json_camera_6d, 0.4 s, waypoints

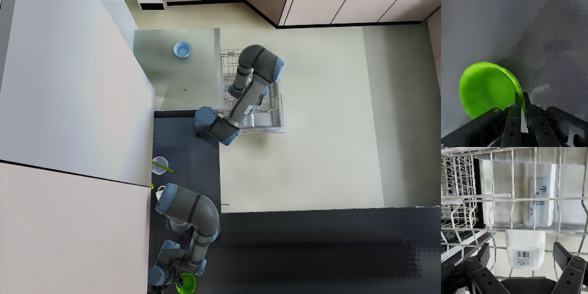R 211 -314 1978, -22 18 96, 97 0 22, 87. L -221 705 1416, 22 44 87, -60 -64 47, 6. Camera 2418, 0 -20 -98
{"right": {"position": [0.211, -0.314, 1.978], "rotation": [-0.040, -0.984, 0.176, 0.975, 0.000, 0.223], "gripper": 0.087}, "left": {"position": [-0.221, 0.705, 1.416], "rotation": [-0.765, 0.632, -0.123, -0.605, -0.640, 0.474], "gripper": 0.006}}

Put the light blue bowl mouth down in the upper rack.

{"right": {"position": [0.211, -0.321, 1.945], "rotation": [-0.042, -0.983, 0.176, 0.974, -0.002, 0.224], "gripper": 0.048}, "left": {"position": [-0.222, 0.700, 1.387], "rotation": [-0.766, 0.631, -0.124, -0.604, -0.640, 0.474], "gripper": 0.000}}
